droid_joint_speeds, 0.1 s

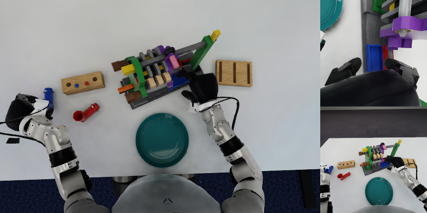R joints -17 -31 34 4 -33 12 -14, 359 -71 53, 34 54 -77, 78 29 55, 47, tips -14 53 126, -16 109 124, -48 41 56. L joints -11 26 17 11 54 47 -14, 298 386 53, 41 -8 -91, 57 80 18, 42, tips 11 51 125, 12 102 132, 47 35 55. Camera 155 15 692, 20 -1 -98, -3 -100 1

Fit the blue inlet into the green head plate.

[0.00, 0.00, 0.00, 0.00, 0.00, 0.00, 0.00, 0.46, 0.000, 0.000, 0.000, 0.000, 0.000, 0.000, 0.000, 0.000, 0.000, -0.04, -0.04, 0.01, 0.15, -0.04, -0.09, 0.15, 0.50, 0.000, 0.000, 0.000, 0.000, 0.000, 0.000, 0.000, 0.000, 0.000]
